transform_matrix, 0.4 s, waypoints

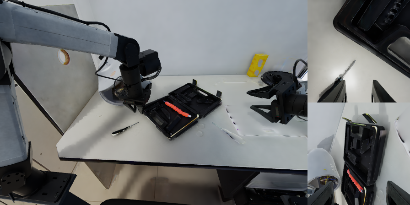R 271 -278 135, 75 50 -44, -25 -41 -88, 56. L 265 126 75, 6 0 -100, -20 -98 -2, 29. Camera -86 6 413, 76 12 -64, 11 -99 -6
right matrix: 0.617 -0.251 0.746 0.271 -0.766 -0.409 0.496 -0.278 0.180 -0.877 -0.445 0.135; gripper: 0.056
left matrix: 0.977 -0.203 0.064 0.265 -0.204 -0.979 0.003 0.126 0.062 -0.016 -0.998 0.075; gripper: 0.029

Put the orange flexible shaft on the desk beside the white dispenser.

right matrix: 0.617 -0.251 0.745 0.271 -0.766 -0.409 0.496 -0.278 0.180 -0.877 -0.445 0.134; gripper: 0.055
left matrix: 0.929 0.346 0.133 0.314 0.347 -0.938 0.016 0.067 0.130 0.032 -0.991 0.082; gripper: 0.028
